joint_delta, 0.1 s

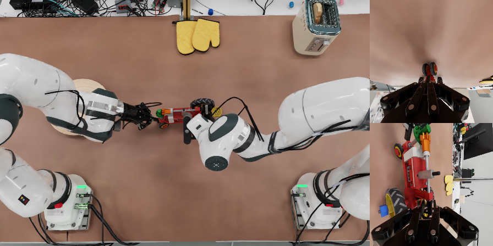R joints 50 12 21 -135 -86 129 48, 316 -57 149, 79 4 -61, 61 2 79, 29. L joints -38 10 -3 -151 -116 144 -23, 305 160 74, 5 -74 -67, 100 6 1, 0. Camera -84 15 1045, 36 1 -93, -1 -100 -1

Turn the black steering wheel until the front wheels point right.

R504493499496501499500501
